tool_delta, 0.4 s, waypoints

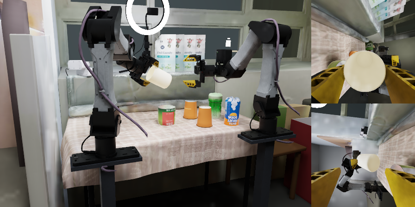R 142 117 1213, -99 2 12, 3 99 10, 94. L -18 124 1162, 63 39 67, 48 -87 6, 73. Camera 353, 0 22 98, 100 0 0

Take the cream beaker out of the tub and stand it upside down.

R482510525500497514501 L491495495485496482496
